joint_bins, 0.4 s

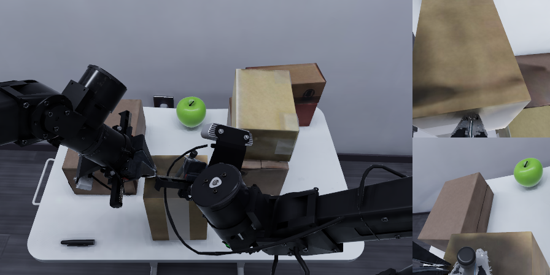R joints 75 79 36 13 46 51, 219 7 228, 84 39 -37, 19 -86 -48, 9. L joints -35 77 52 -38 18 -126, 228 78 191, 15 -51 -84, 99 1 17, 0. Camera -120 -4 698, 65 -3 -76, -2 -100 2

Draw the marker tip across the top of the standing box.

138 126 127 122 137 135 0 128 128 128 128 128 128 0
